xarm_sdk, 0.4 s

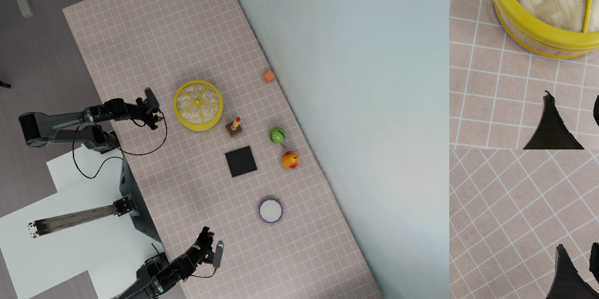R 265 -268 127, 41 5 -91, -56 -77 -30, 24. L 269 281 128, 42 -3 -91, 11 -99 8, 37. Camera 407 -88 1199, 5 11 -99, 91 -42 0
right.set_servo_cartesian([265.2, -267.9, 127.3, -161.9, -16.5, -41.5])
right.set_gripper_position(201)
left.set_servo_cartesian([268.8, 280.8, 127.9, 174.7, -24.5, 8.5])
left.set_gripper_position(313)

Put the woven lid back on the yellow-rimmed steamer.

finish()
